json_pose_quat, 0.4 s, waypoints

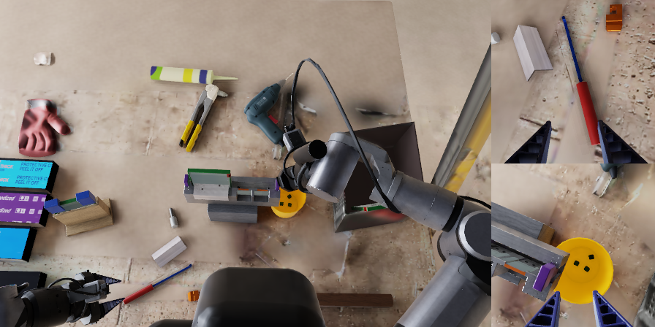R 450 -116 216, 35 22 -91, 39 -92 -7, 30. L 183 324 93, 31 -63 -71, -94 -30 -14, 43. Camera 55 -18 1173, 41 2 -91, 2 -100 -1
{"right": {"position": [0.450, -0.116, 0.216], "rotation": [0.077, -0.959, -0.189, -0.195], "gripper": 0.030}, "left": {"position": [0.183, 0.324, 0.093], "rotation": [0.167, 0.731, -0.567, 0.341], "gripper": 0.043}}

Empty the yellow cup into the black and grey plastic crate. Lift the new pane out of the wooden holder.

{"right": {"position": [0.479, -0.164, 0.115], "rotation": [0.135, -0.914, -0.350, -0.152]}, "left": {"position": [0.220, 0.342, 0.152], "rotation": [-0.045, 0.695, -0.648, 0.308], "gripper": 0.044}}
